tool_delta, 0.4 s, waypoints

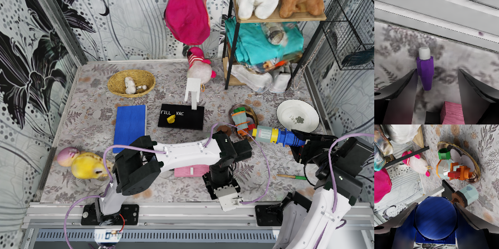R 331 664 328, -2 55 84, -7 83 -55, 42. L 86 812 198, 11 87 -49, -96 -2 -26, 48. Camera 852, -3 86 50, 100 3 0

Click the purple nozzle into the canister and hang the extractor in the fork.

R500500500500500500458 L498513522496502495499
